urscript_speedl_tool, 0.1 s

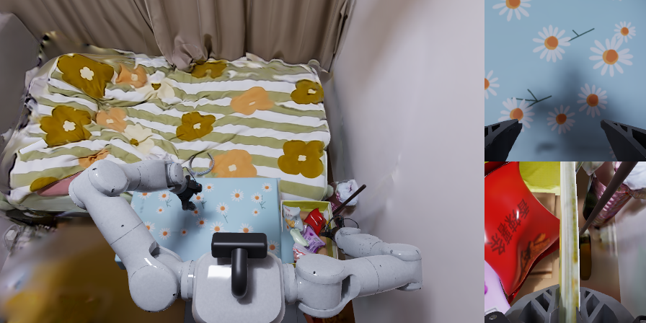R 432 1370 399, 2 91 42, 100 0 -4, 8. L -207 1162 482, 26 96 0, 1 0 -100, 61. Camera 1311, 0 86 50, 100 0 0

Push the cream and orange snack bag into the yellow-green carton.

speedl(in_tool([0.044, 0.022, -0.060, 0.00, 0.00, 0.00]), a=5) # right
rq_move(255) # right
speedl(in_tool([0.000, 0.000, 0.000, 0.00, 0.00, 0.00]), a=5) # left
rq_move(53) # left
